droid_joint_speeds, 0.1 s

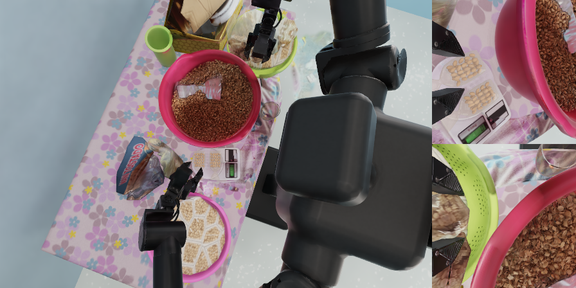R joints 43 -144 34 -113 -39 -17 2, 227 -457 153, 0 9 -100, 100 6 1, 59. L joints 117 121 83 -112 28 16 -36, 314 80 123, -10 -61 -78, -99 17 -1, 45. Camera 216 84 1027, 5 -14 -99, -94 -34 0

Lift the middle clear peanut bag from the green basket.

[-0.19, -0.10, 0.15, -0.10, 0.01, -0.09, 0.04, 0.57, 0.00, 0.00, 0.00, 0.00, 0.00, 0.00, 0.00, 0.58]
